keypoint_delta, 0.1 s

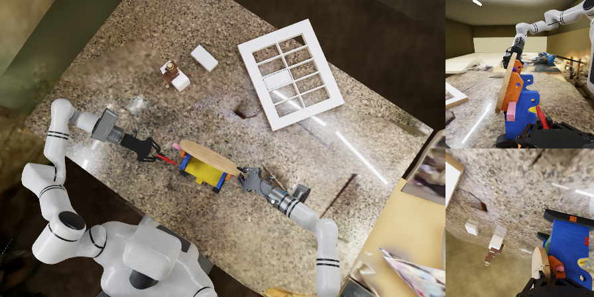R 59 1015 40, -71 46 53, -44 31 -85, 11. L -203 1036 89, 87 27 -41, -43 0 -90, 14. Camera 1163, 1 99 11, 100 -1 0

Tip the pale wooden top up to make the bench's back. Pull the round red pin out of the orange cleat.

R504500512485510474494498491 L500500500506500512494500488
